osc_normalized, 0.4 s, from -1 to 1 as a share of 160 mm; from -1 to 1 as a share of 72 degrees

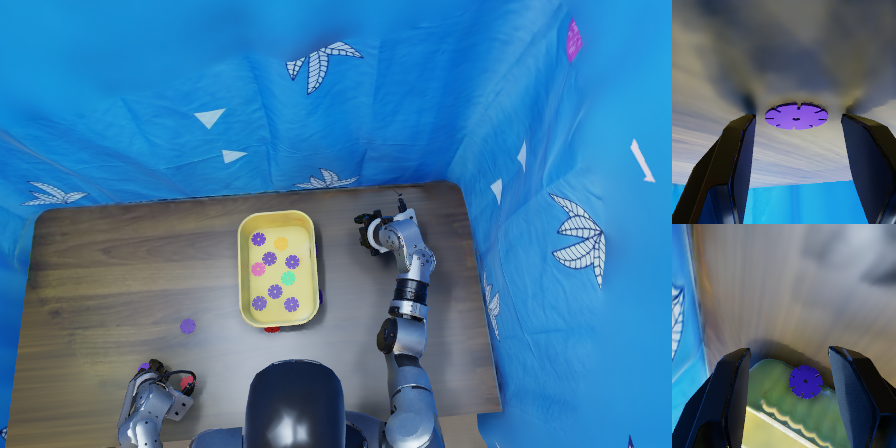R 405 -91 70, 37 40 -84, -86 -20 -47, 38. L 135 360 11, 34 43 -84, -79 62 0, 43. Camera 75 -44 1091, 32 0 -95, -4 -100 -1

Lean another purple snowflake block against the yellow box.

[0.000, 0.000, 0.000, 0.000, 0.000, 0.000, 0.07, 0.001, 0.001, -0.001, -0.001, -0.001, -0.003, 0.06]
